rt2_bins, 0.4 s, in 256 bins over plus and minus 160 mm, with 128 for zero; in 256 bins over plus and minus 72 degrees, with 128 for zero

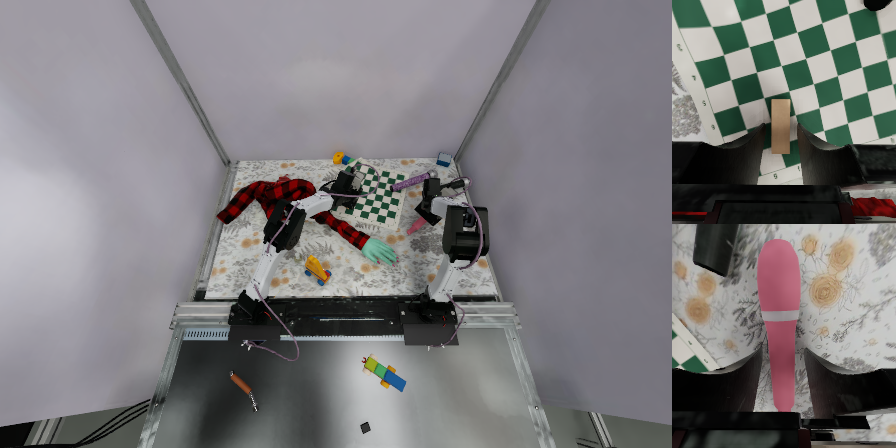R 408 -380 20, 43 -41 -81, -77 -64 -8, 58. L 497 -49 20, 60 -42 -68, -58 -82 0, 45. Camera -184 5 957, 51 1 -86, 0 -100 -2

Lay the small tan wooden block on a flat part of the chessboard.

0 131 129 144 128 127 127 94 126 129 146 128 129 130 129
